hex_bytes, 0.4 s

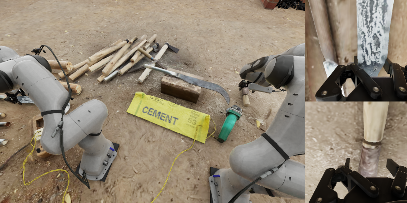R 720 819 701, 9 98 15, -95 4 31, 85. L -944 839 618, 0 100 0, -8 0 -100, 59. Camera 844, 1 81 59, 100 -1 0

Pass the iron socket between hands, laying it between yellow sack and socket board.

7FE80580E7FF7F07FFB9B7F28027F1807802801314
